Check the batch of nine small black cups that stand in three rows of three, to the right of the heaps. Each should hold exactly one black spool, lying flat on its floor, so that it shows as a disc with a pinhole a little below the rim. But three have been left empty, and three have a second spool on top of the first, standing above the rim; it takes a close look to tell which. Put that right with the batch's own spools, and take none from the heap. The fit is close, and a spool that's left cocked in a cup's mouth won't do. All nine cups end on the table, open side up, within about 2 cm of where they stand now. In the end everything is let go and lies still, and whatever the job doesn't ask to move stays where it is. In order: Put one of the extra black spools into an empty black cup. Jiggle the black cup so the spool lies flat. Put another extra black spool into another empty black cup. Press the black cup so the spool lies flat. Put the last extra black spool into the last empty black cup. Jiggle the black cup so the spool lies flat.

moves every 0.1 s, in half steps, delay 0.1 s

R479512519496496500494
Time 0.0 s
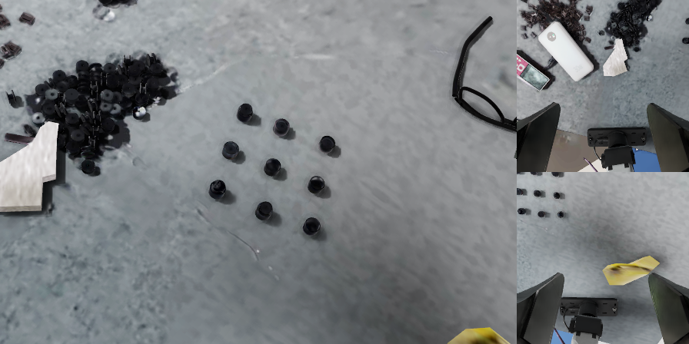C562 R576595303511588546597500477087 L470595330514588545596499473087

R458524536492492502494
R454530542490492502488
R454540548488494502488
R458542550488496502488
R458538548490498500488
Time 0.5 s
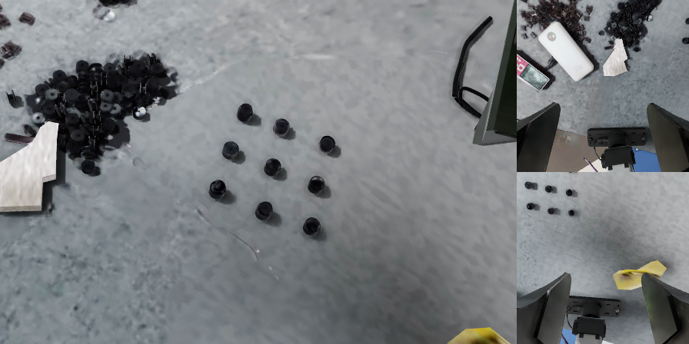C562 R567600310506591540599500486069 L470595330514588545596499473087

R456544550490498500488
R456548550490498500488
R456550548490496500488
R454556550490496500488
R454560550490496500488
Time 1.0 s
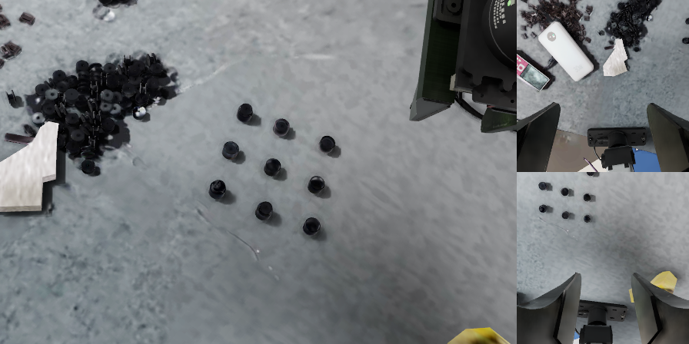C562 R557609319503594534600499493047 L470595330514588545596499473087

R454562548490496500488
R456566548488496500488
R458570546488496500489
R460568542488496500494
R462572538490494500500
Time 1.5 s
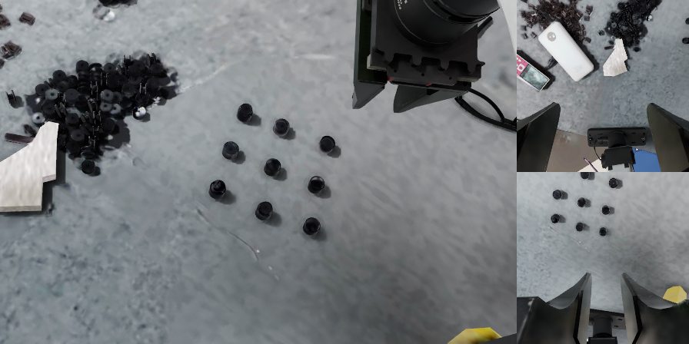C562 R548622328501597526600499500028 L470595330514588545596499473087

R467570535490494500500
R469566529490494500500
R477550523492496500500
R481544515492498500500
R486538511492498502500
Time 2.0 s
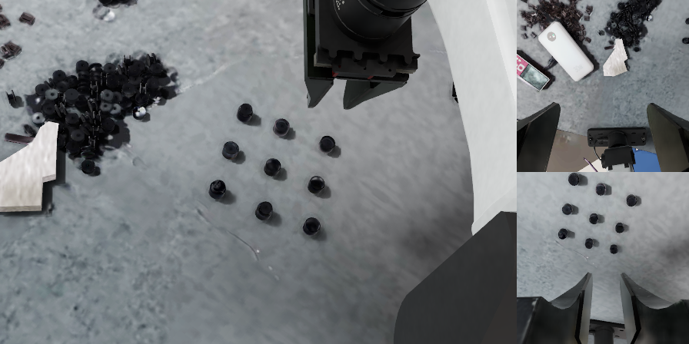C562 R543632333500598522600499505028 L470595330514588545596499473087

R486538509492498502500
R484538505492496502500
R484534503492496502500
R484530501492496500500
R486530501492496500500
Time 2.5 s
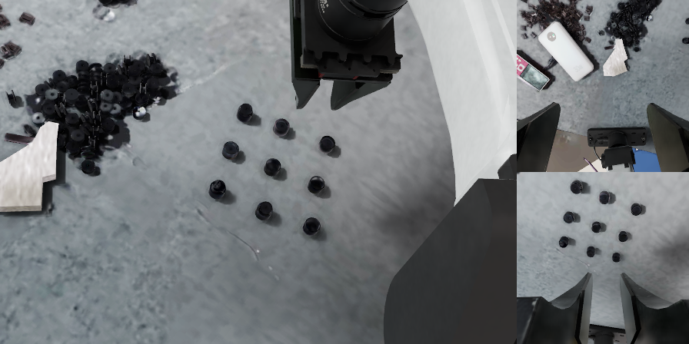C562 R542637335500598520600499506028 L470595330514588545596499473087

R486532501492496500500
R486530501492496502500
R490526500492496502500
R492520498492498502500
R492516496492498502500
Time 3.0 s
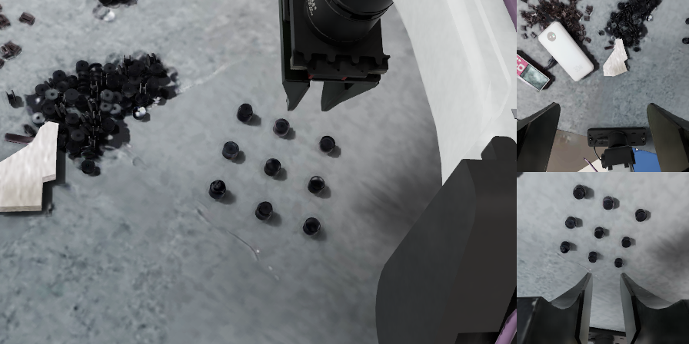C562 R541640336500598518600499507028 L470595330514588545596499473087

R492512496494498502500
R492510496494498502500
R492510496
R492508496
R492504496
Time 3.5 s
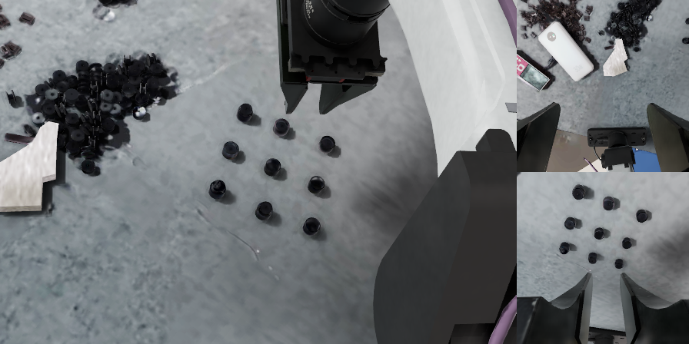C562 R541642336500599516600499507028 L470595330514588545596499473087

R494498498
R496496500
R500496500
R500496500
hold
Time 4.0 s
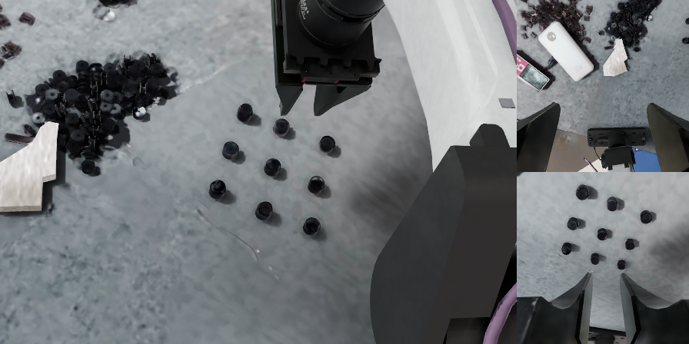C562 R540642336499599516600500508028 L470595330514588545596499473087

hold
hold
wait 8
R491502514516498501500
R483506527530496501500
R472518541542494504500
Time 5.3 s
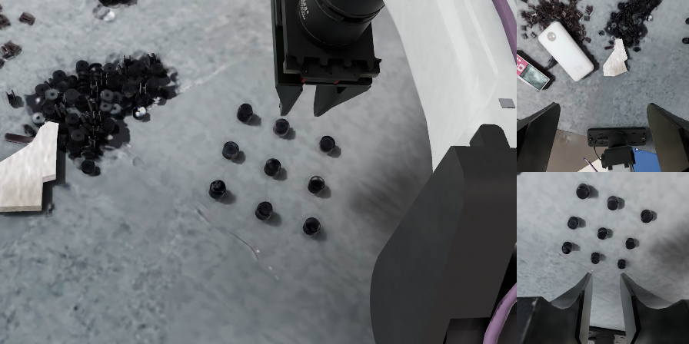C562 R539645336499599516600500508028 L470595330514588545596499473087

R467510563554492506500
R467504581562494507500
R466506591564494507500
R471508581560496508500
R477508571560496508500
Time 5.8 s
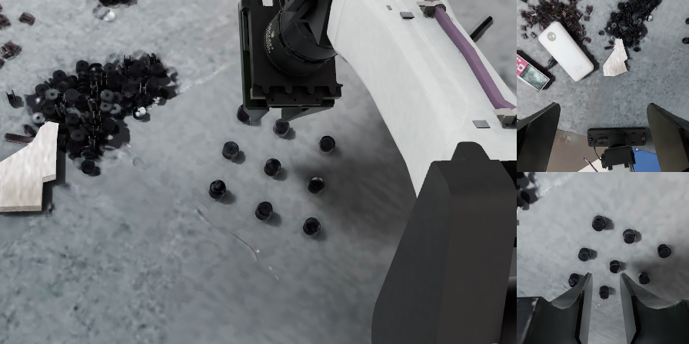C562 R533655341495594535599500513028 L470595330514588545596499473087

R486504559546498506500
R490496554534500503500
R490488552526500503500
R492500538518500503500
R495506528512500500500
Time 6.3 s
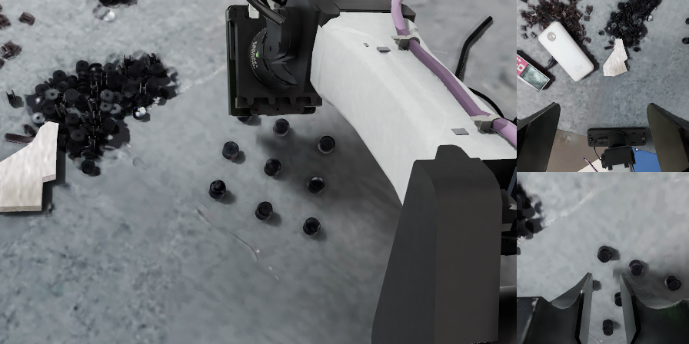C562 R532659346493589546599500514028 L470595330514588545596499473087

R497512522508500500500
R497518520506500500500
R497518520506500500500
R497516522506500500500
R497510522508500500500
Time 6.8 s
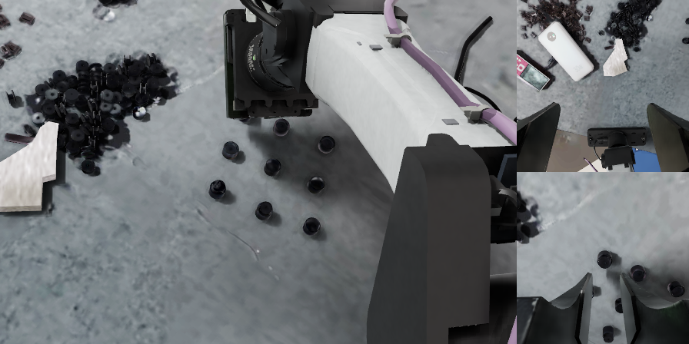C562 R532663345494590543599500514028 L470595330514588545596499473087

R497506524510500500500
R497502526510500500500
R497500526510500500500
R497500524510500500500
R497496526512500500500
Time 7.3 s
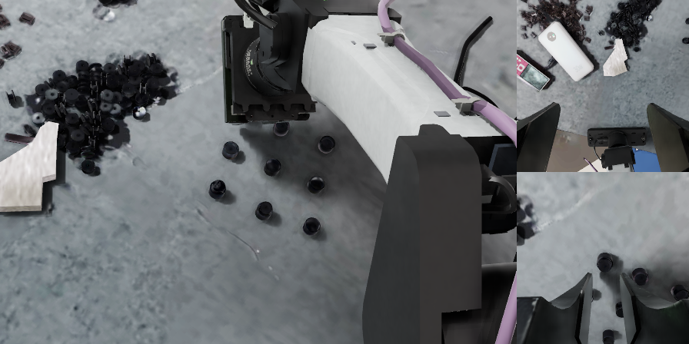C562 R532665345494591542599500514028 L470595330514588545596499473087

R497494526512500500500
R497494526512500500500
R497496522510500500500
R497496516508500500500
R500500508
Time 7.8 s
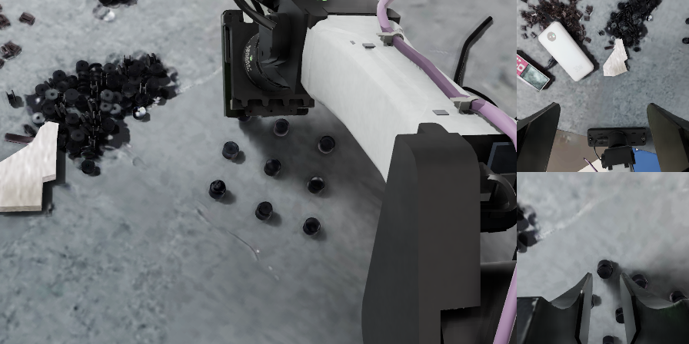C562 R532664348493589546599500514028 L470595330514588545596499473087

hold
hold
R500504494
R500504494
R500504494
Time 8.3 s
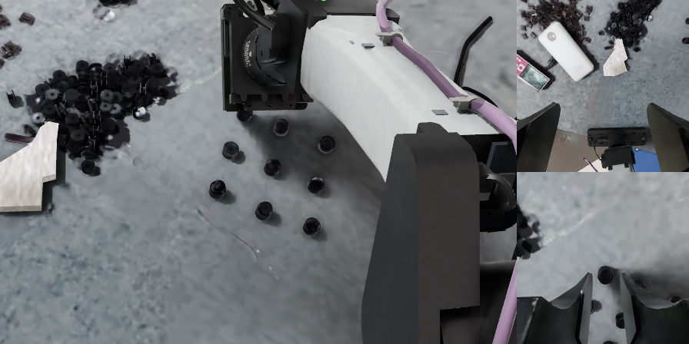C562 R531663349493588547599500514028 L470595330514588545596499473087

R502504494
R502504494
R502504494
R502504494
R502504494
R502506494
R502504494
R502504496
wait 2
R502500498498500500494
R502500500498500500494
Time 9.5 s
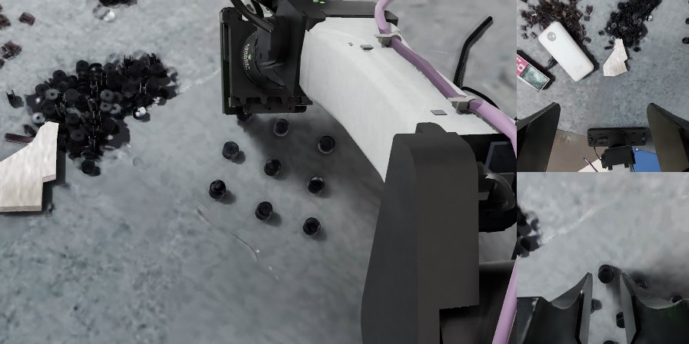C562 R531664349493588547599500514026 L470595331514588545596499473087

R502500500498500500488
R502500500498500500488
R500500500498500500489
R500498500500500500492
R500498500500500500493
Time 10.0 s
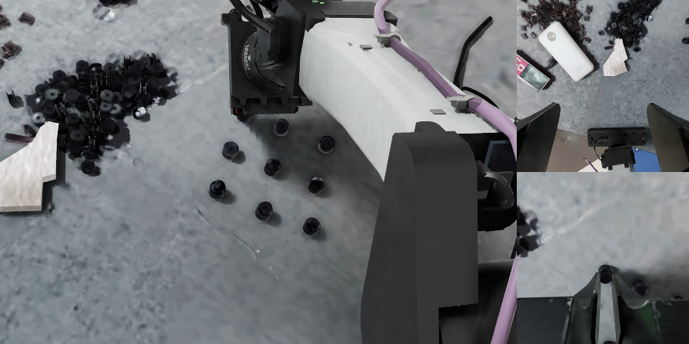C562 R531664348493588547599500514011 L470595331514588545596499473087

R502498500500500500495
R500498500500500500495
R500498500500500500504
hold
hold
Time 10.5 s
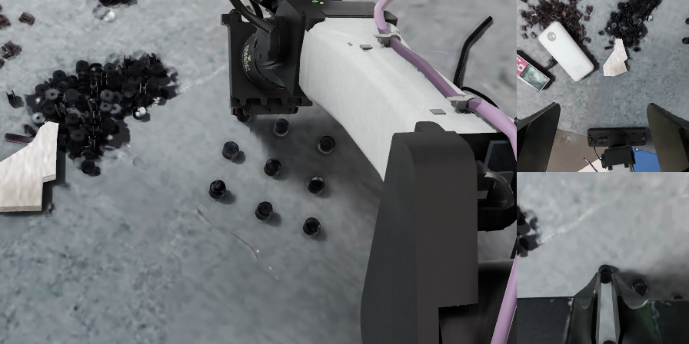C562 R531664348493588546599500514011 L470595331514588545596499473087

hold
hold
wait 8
R500498502500500500517
R500498502500500500517
R500498502500500500513
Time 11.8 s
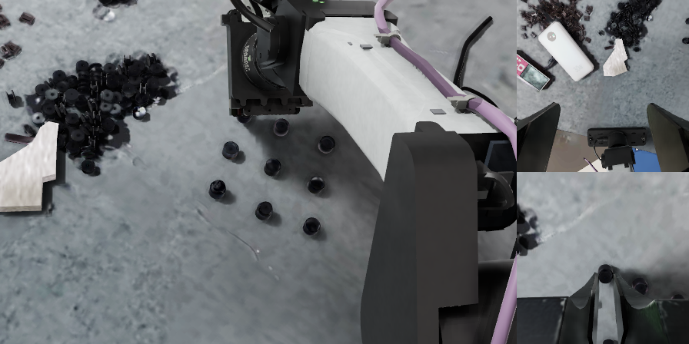C562 R531664348493589546599500514027 L470595331514588545596499473087

hold
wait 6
R500502500500500500494
R500502500500500500494
R500502500500500500488
R500500500500500500488
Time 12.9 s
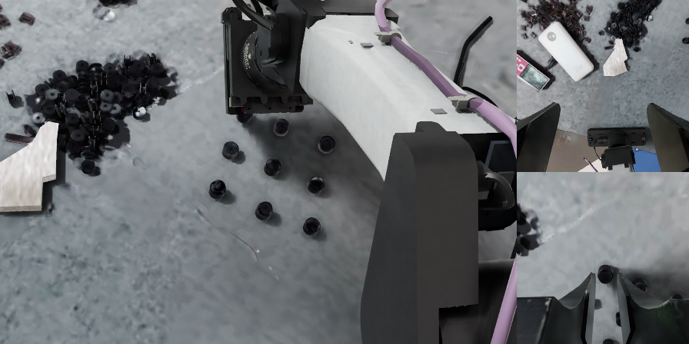C562 R531664348493589546599500514019 L470595331514588545596499473087

R500500500500500500490
R500500500500500500492
R500500500500500500493
R500500500500500500494
R500500500500500500495
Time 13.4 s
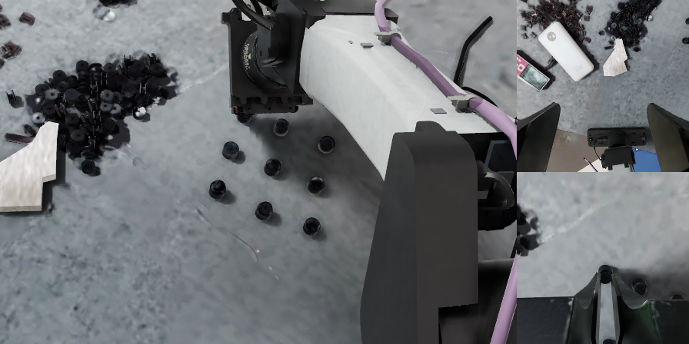C562 R531664348493589546599500514011 L470595331514588545596499473087

R500500500500500500504
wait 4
R500476500506500500500
R500454500512500502500
R502450496512514508500
R504448490509528516500
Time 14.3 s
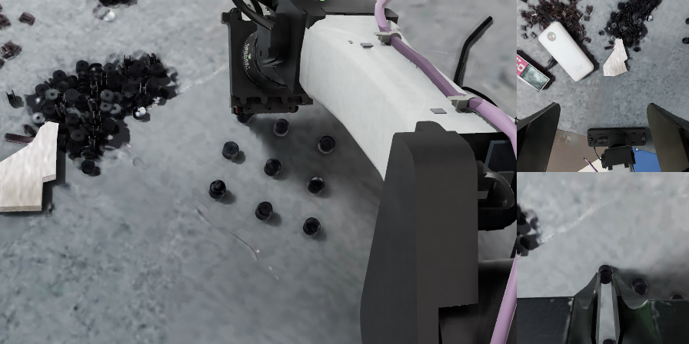C562 R531663348493588546599500514011 L470595331514588545596499473087

R507450480507540522500
R509460472505548526500
R515470465501552526500
R516476463499554528500
R516476463499556528500
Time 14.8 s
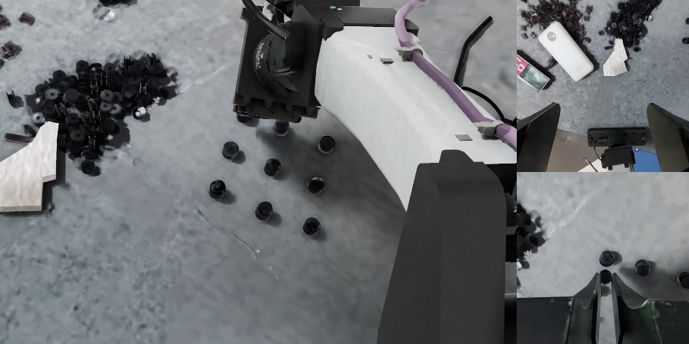C562 R532660344494588547599512491011 L470595331514588545596499473087

R516478461499556528500
R516478461499556528500
R516480461499556528500
R517482465499558528500
R515484467499558526500
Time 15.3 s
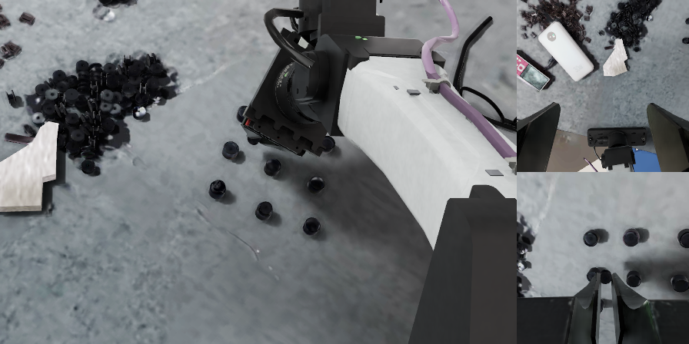C562 R535661337496589545589523461011 L470595331514588545596499473087

R511484478501544520500
R509484480501542520500
R511486482501542520500
R513486485501538518500
R512486489502530512500
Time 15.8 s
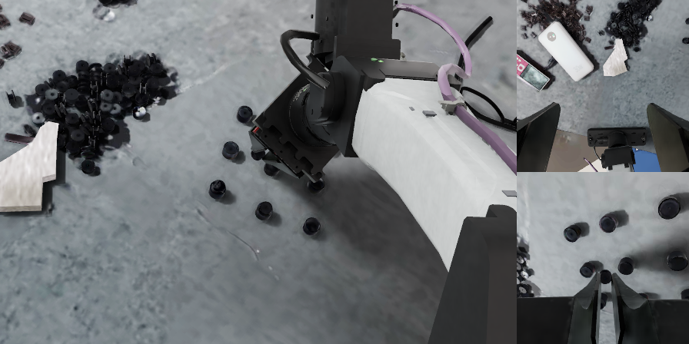C562 R537662334498591542575529440011 L470595331514588545596499473087

R510488492502520508500
R510494490502516506500
R512496489500512504500
R510496488500510504500
R508496488502508504500
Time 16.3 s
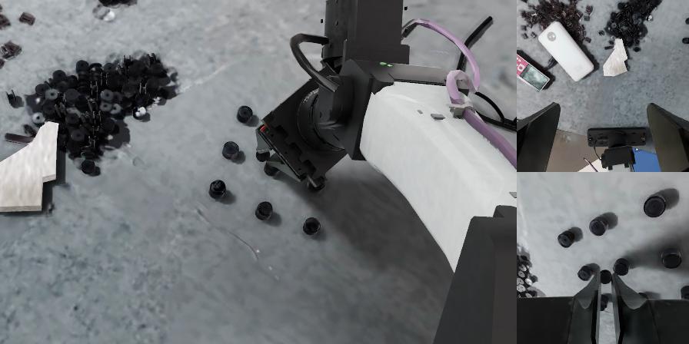C562 R539662334499591542570530436011 L470595331514588545596499473087

R506496488502508504500
R504496488502508502500
R504494492502508502500
R504492492502508502500
R502490496504506502500
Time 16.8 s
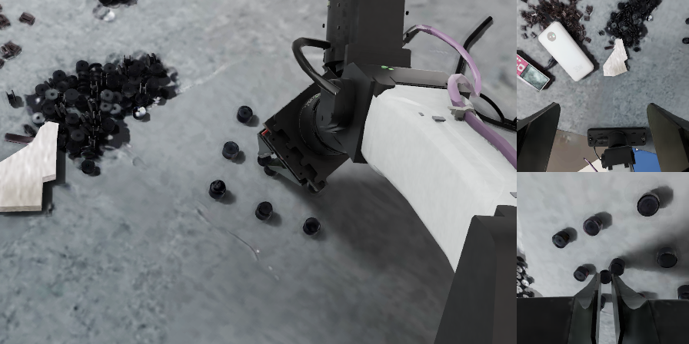C562 R539664333499592540569530434011 L470595331514588545596499473087

R504486500504504502500
R504486504506502502500
R502490504
R498496502
hold
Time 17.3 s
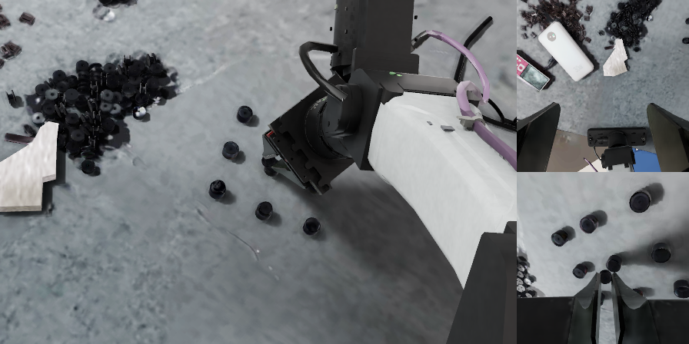C562 R540662332499591542567531433011 L470595331514588545596499473087

R498500504
hold
hold
hold
hold
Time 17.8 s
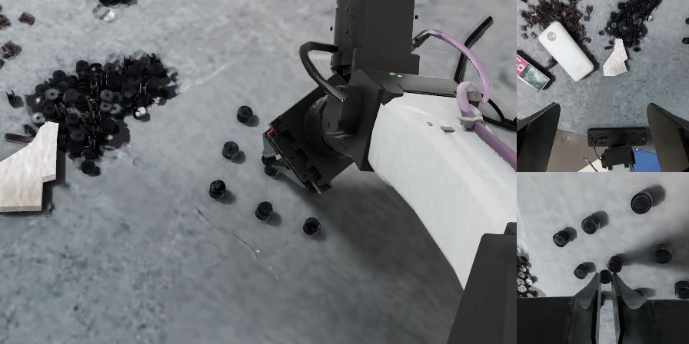C562 R540662333499590543567532433011 L470595331514588545596499473087

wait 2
R502506500498500500500
R506510500496502500500
R508510500
R508514500
R508518500494502500500
R506518500494502500500
R506520498494502500500
R506520498494502500500
R504520498494502500500
R504520498494502500500
R504520498494502500500
R504520498494502500500
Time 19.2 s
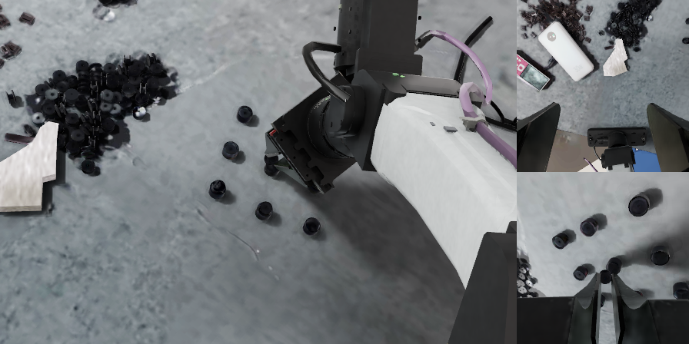C562 R541663333499591542567532433011 L470595331514588545596499473087

R504514500
R502506502
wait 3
R504502498498498498500
R508504496
R510506496496494496500
R510506496496488494500
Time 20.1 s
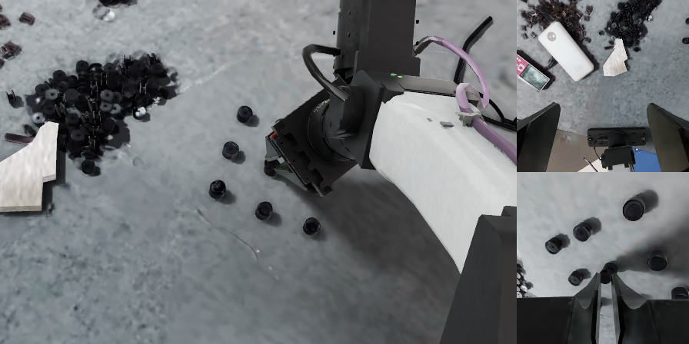C562 R541664333499591541566531432011 L470595331514588545596499473087

R510508496497472486500
R508510494497460480500
R506510492497450476500
R504508492499444474500
R500508490499440472500
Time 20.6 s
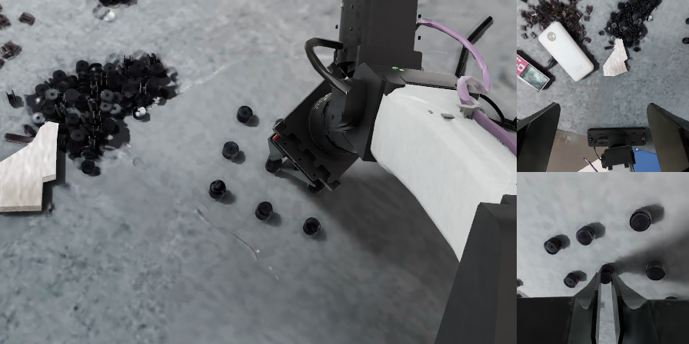C562 R542664334498591541579526445011 L470595331514588545596499473087

R500508490497438470500
R500510490497444472500
R500510490497450476500
R500510488495458478500
R501510486495460480500
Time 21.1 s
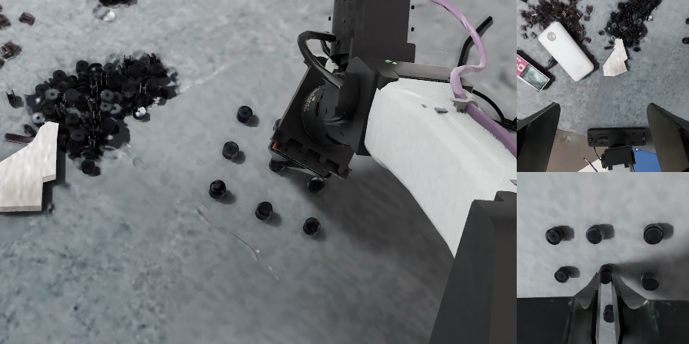C562 R542664335497590543594517469011 L470595331514588545596499473087

R499510486495454476500
R497510486497448474500
R497508486497446474500
R497506486497446472500
R498504488497460478500
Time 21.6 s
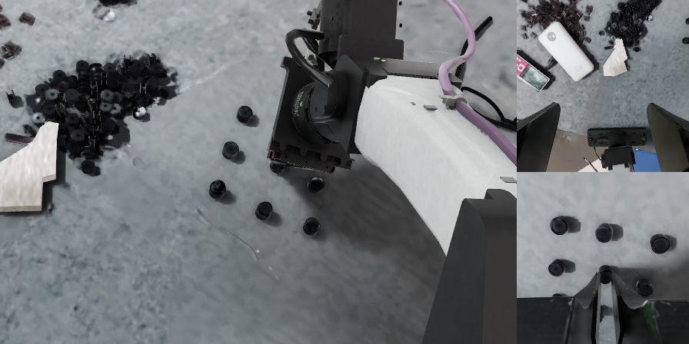C562 R542665334496590543600507494011 L470595331514588545596499473087

R500502488497472484500
R500502488496482490500
R500502488496488492500
R500502488496490492500
R500502488496492494500
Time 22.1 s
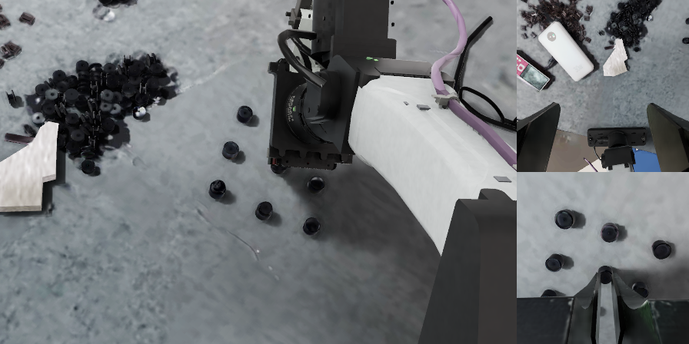C562 R541665334496590543600503503011 L470595331514588545596499473087

R500502488496494494500
R500502490496496496500
R500502490
R500500492
R500500494
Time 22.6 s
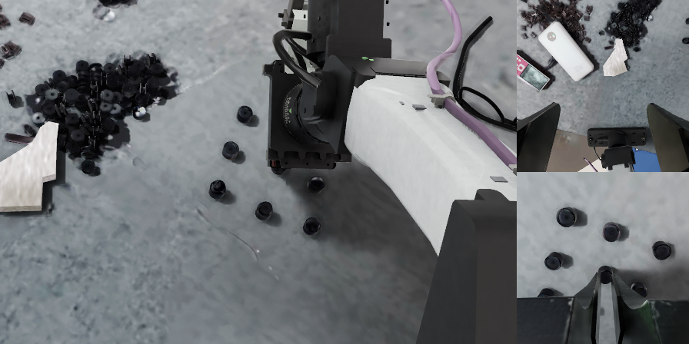C562 R541665334497590542600500507011 L470595331514588545596499473087

R500500494
R500500494
R500500494
R500500494
R500500496
R500500496
R500498496
R500500496
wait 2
R500498496500500500517
R500498496500500500517
R500496496500500500513
R500490508
